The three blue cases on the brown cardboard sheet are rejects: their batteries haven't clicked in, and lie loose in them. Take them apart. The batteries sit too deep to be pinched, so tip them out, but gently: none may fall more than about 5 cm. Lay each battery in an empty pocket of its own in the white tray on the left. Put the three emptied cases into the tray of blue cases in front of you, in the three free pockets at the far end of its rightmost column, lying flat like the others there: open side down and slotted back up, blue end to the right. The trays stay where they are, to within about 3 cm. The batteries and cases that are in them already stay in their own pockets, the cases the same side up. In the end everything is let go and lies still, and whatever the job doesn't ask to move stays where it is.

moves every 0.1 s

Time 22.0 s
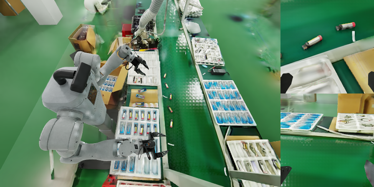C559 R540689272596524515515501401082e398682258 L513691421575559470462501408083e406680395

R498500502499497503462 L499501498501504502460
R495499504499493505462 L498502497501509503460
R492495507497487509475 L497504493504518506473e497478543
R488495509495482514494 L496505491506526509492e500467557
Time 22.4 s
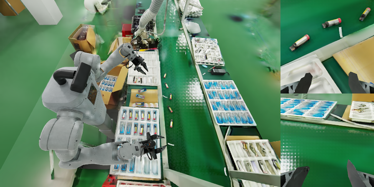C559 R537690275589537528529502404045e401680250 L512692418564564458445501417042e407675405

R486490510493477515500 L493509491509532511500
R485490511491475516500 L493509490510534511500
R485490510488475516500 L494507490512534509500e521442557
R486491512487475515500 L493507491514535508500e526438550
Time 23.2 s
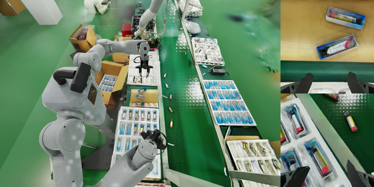C559 R522686287529581551586502449044e439646209 L505700407498589454400500504041e427638437

R485495509479474508500 L498501493515535498500
R485493509478473507500 L500500491515535496500
R485493508478473505500e551458515 L501500488513535493500
R488492509479476502500 L501500488512535492500
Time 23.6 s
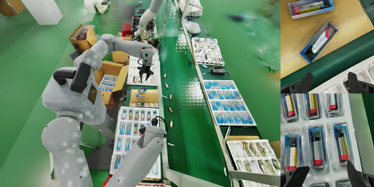C559 R515684291505595531599500483044e458629211 L503702404486597478415500553041e436630438

R492494507486483501500 L499502488511535491500
R494496506491489500500 L498504487510536490500
R498499502495495500500 L497505487508533490500
Re504484501 L495506486506530491500
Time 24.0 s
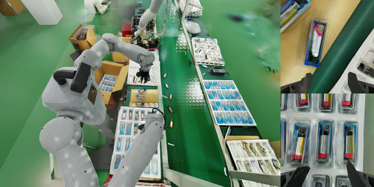C559 R512683293501598521600500497044e466622215 L503703399495600497451500587041e438629438

Re500484499 L495505491504521493500e495490503
R502500497 L495503495502513496500e495490503
R501501498 L499499500502506498500
hold
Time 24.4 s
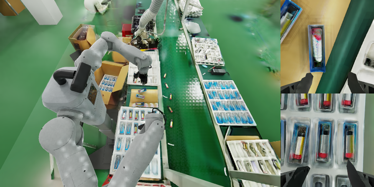C559 R513683293501598520600500497044e466619215 L502704397500600500466500594041e436627439

hold
hold
hold
hold
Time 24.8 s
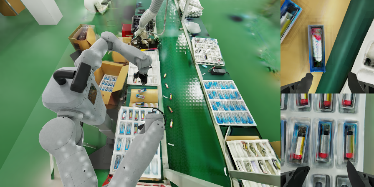C559 R513683293501598521600500497044e466619215 L502704397500600500466500594041e436627438

hold
L501506499
L501513497
L501527493
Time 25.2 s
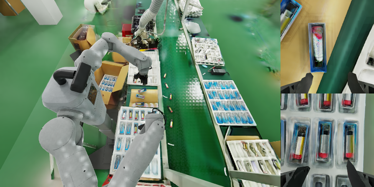C559 R513683293501598520600500497044e466619215 L503708397501600501466499594041e437629438

L500537491
L499541490
L498539492499499501500
L498531495
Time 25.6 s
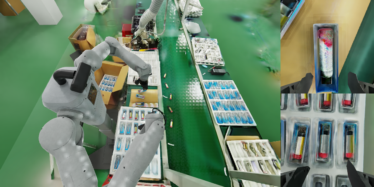C559 R513683293501598520600500497044e466619215 L504722394501600501466500594041e440636436

L497523497
L498514499
L498509499
L499504500500500500475
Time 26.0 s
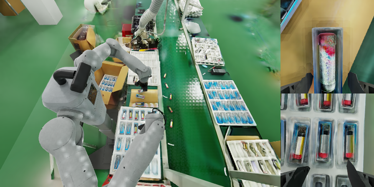C559 R513683293501598520600500497044e466619215 L503727393500600501465500594036e441638435

L499502500499500500475e502496501
L499501500499500500486
L499501500500500501492
L499501499500500501492
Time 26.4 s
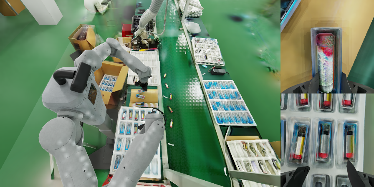C559 R513683293501598520600500497044e466619215 L503727393500600500466500594025e441637435

L499501499500500500492
hold
hold
hold
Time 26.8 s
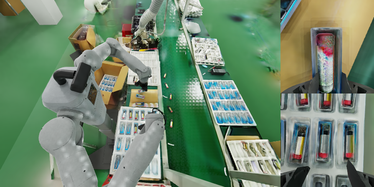C559 R513683293501598520600500497044e466619215 L503727393501600500466500594025e441637435

hold
L499495500
L499489500
R500500503502500500500 L501478498499496503490
R500501506504500500500 L505469495498492505490
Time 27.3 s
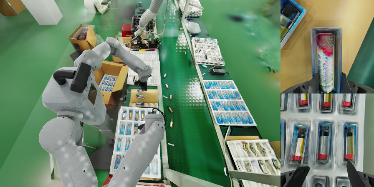C559 R513683294501597522600500497044e466620214 L501723392496600499462499592025e442636435

R499502516512500500500e492506494 L510467487495485509490
R499503526519500500500e487513492 L511470481492480513490
R498505535525500499500 L514473476488476514490
R496506543531499500500 L514475474486473515490e522495492
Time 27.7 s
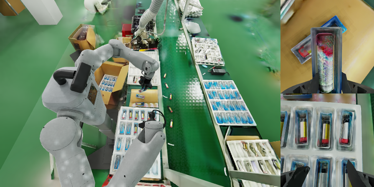C559 R513683307502586551600499498044e461626212 L503712383477595480435500576025e448637432

R495507545533499501500 L512477474484472515490e516491496
R498508544532500501500 L514477476484472514490
R497509544532500501500 L513478476482472512490
R496509544532500501500 L511478475480471510490
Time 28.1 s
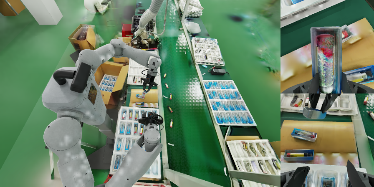C559 R512685326502552586600498499044e457639213 L508702371475580446410500543025e451636431

R496509544532499502500 L509480477479471508490
R497508544532499502500 L507481479479472506490
R498509536526500501500e500544530 L504485482482478504490e477491511
R498509529520500502500e499538529 L502489487486482502490
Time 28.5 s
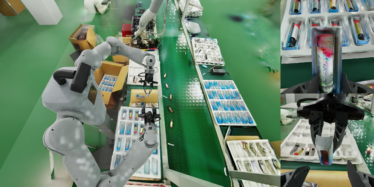C559 R511687342500512599600499500044e457654222 L512695362495559419400501507025e443634435

R500504517513500501500 L500494493492489501490
R500503508506500501500 L497498498497496501490
R501500503 L500498499
R499499502 L501498499
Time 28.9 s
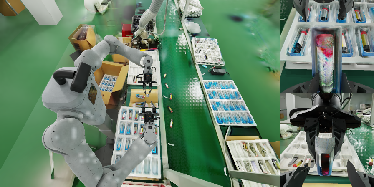C559 R512688345500504600600500500044e458659227 L511694361500555416400500500025e440633436

L501498500
L501497500
L501497500
L501498500
hold
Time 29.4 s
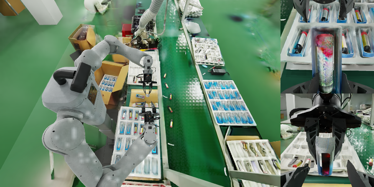C559 R512688345500504600600500500044e458659227 L511694360500555416400500500025e440633436

hold
R499500506
R499501511
R499504518
R499506522
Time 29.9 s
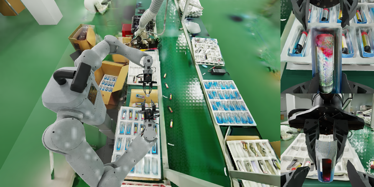C559 R511688351500503600600500500044e459661230 L511694360500555416400500500025e440633436

R498504520
R499503516
R500503509499500500469
R500502504499500500469
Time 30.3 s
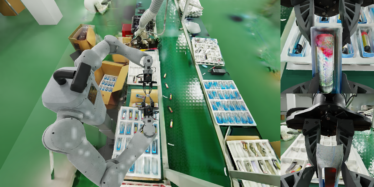C559 R511688356500503600600500500028e460662233 L511694360500555416400500500025e440633436

R501502501499500500481
R500502500500500500490
R500502500500500500490
R500502500499500500490
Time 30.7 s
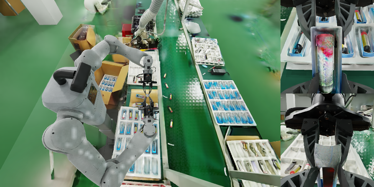C559 R511688356500503600600500500024e461662233 L511694361500555416400500500025e440633436

R500502500
R500502500
R499502500
hold
hold
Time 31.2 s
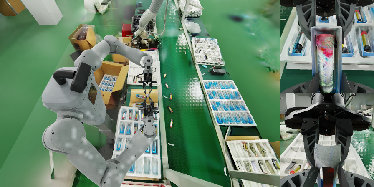C559 R511688356500503600600500500024e461662233 L511694361500555417400500500025e440633436

L500499499499500500516
L500499499499500500516
L500500500500500500511
R502498499
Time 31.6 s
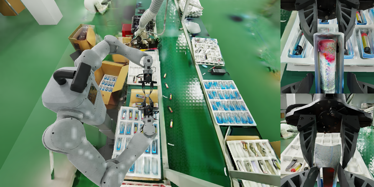C559 R511689356500504600600500500024e461662233 L511693360500554416400500500040e440632437

R501498500
R501498500
hold
L500500502
L500499503
L500494511502501500500
L501490519504501500500
R501502503500502500490 L506487530511503499500
R501505506499504500490 L508487536517506499500
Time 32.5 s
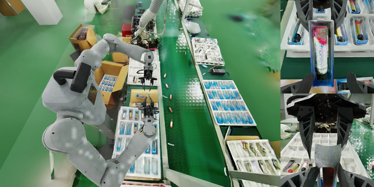C559 R512689357502504600600500498024e460663234 L511691370496564423400499505040e440630437

R500512516497508500490 L514486537524509497500
R500517525495511500490 L516488536528511496500
R498521532494513501490 L518487533529512493500
R500523534494515502490 L517488534529512493500
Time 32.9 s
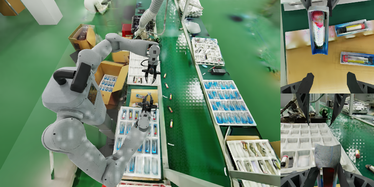C559 R515697366522512597598499478024e459667238 L516688386491590457402499520040e446627435

R498524533493514503490 L514489533528513492500
R497525530492512503490 L515488534528512491500
R498524523490508504490 L513489529524510492500
R498525517488504505490 L511489523518508493500
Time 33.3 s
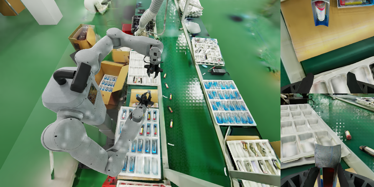C559 R515707376535526590593500463024e458672247 L522685399497600493406500534040e451618435

R501520511487502505490e504504517 L506493512510505496500
R502514510486500505490e507501516 L502496505505502498500
R504506509485500506490 L500499502
R504501510484500506490
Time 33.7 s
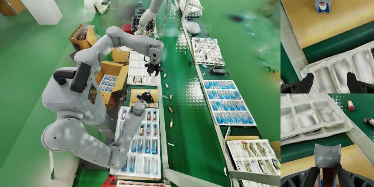C559 R516714379533549581593501462024e462672254 L523684401500600500407500537040e451616435

R505495510484500505490 Le500490500
R504494510484500506490 Le500488500
R504495507484500506490 L501497501
R503496504484500505490
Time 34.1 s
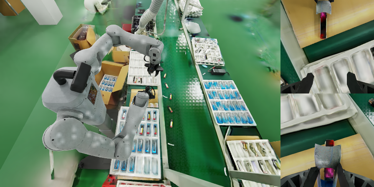C559 R516713382526570566593501462024e469668264 L523684401500600500407500537040e451614435

R503496501488500504490 L499502500
R502496500491500503490 L499502501
R502499498495500501490e510490505
R501498501e508492500 Le500492500
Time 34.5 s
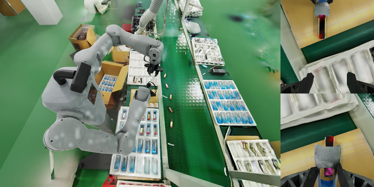C559 R517712382524577559593501462024e473665269 L522684401500600500407500537040e451613435

R501501498 Le500493500
L501498501
hold
hold
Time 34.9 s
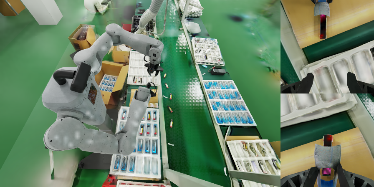C559 R517712382524577559593500462024e474664268 L523684401500600500407500537040e451612434

hold
hold
hold
hold
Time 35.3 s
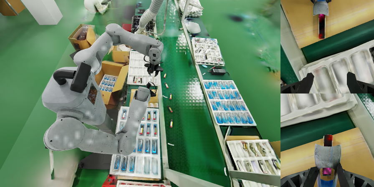C559 R517712382524577559593500463024e474664268 L522684402500600500407500537040e451612434

hold
R499494496498500501490
R497488493496500502490
R496472486494500503490
